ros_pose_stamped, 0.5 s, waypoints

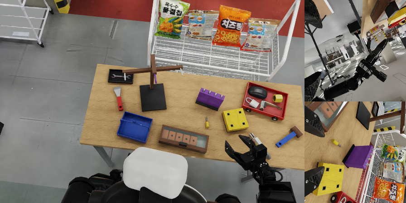R 360 -342 117, 77 38 -51, 45 -89 1, 67. L 133 -79 85, 3 -100 -1, -43 -2 90, 94. Camera -8 16 1328, 39 2 -92, 9 -100 2
right_pose: {position: {x: 0.3599, y: -0.3416, z: 0.1170}, orientation: {x: -0.845, y: -0.205, z: -0.482, w: 0.109}}
right_gripper: {position: 0.0668}
left_pose: {position: {x: 0.1333, y: -0.0788, z: 0.0846}, orientation: {x: 0.696, y: -0.146, z: 0.164, w: 0.683}}
left_gripper: {position: 0.0936}

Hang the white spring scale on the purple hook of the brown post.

right_pose: {position: {x: 0.3432, y: -0.5185, z: 0.0692}, orientation: {x: -0.905, y: -0.301, z: -0.285, w: 0.096}}
right_gripper: {position: 0.0439}
